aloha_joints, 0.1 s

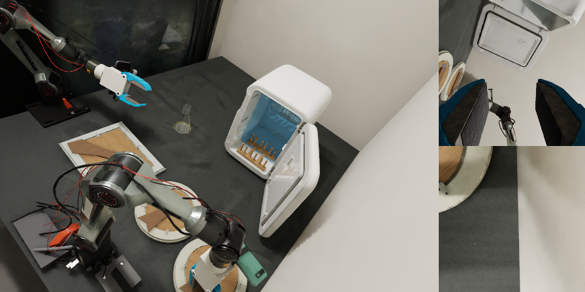R joints -63 98 -71 4 65 76, 218 -596 56, -4 -6 -100, 22 -97 5, 25. L joints 52 64 -20 51 -53 -15, 277 60 227, 54 -84 -1, 36 22 91, 49. Camera -44 -707 863, 52 50 -69, 83 -50 27
[0.909, 1.123, -0.350, 0.886, -0.918, -0.261, 0.31, -1.092, 1.714, -1.237, 0.069, 1.139, 1.333, 0.16]

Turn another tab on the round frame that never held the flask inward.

[0.909, 1.123, -0.350, 0.886, -0.918, -0.261, 0.31, -1.071, 1.649, -1.183, 0.068, 1.131, 1.572, 0.16]
